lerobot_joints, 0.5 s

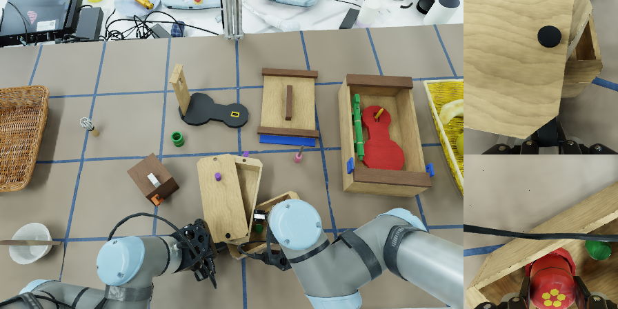R joints 116 -82 139 -159 -99 -147, 341 -98 46, 24 -4 -97, 15 99 0, 45. L joints -101 -98 -157 -1 67 57, 271 79 21, 15 -43 -89, -95 -33 0, 18. Camera 174 -3 817, 41 3 -91, -3 -100 -4
{"right_j1.pos": 116.2, "right_j2.pos": -82.3, "right_j3.pos": 138.6, "right_j4.pos": -158.9, "right_j5.pos": -98.6, "right_j6.pos": -146.7, "right_grip.pos": 52, "left_j1.pos": -100.8, "left_j2.pos": -97.8, "left_j3.pos": -156.6, "left_j4.pos": -0.9, "left_j5.pos": 66.6, "left_j6.pos": 57.2, "left_grip.pos": 20}

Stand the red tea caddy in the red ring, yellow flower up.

{"right_j1.pos": 116.2, "right_j2.pos": -82.1, "right_j3.pos": 138.6, "right_j4.pos": -159.2, "right_j5.pos": -98.6, "right_j6.pos": -146.7, "right_grip.pos": 67, "left_j1.pos": -100.8, "left_j2.pos": -97.8, "left_j3.pos": -156.6, "left_j4.pos": -0.9, "left_j5.pos": 66.6, "left_j6.pos": 57.2, "left_grip.pos": 0}
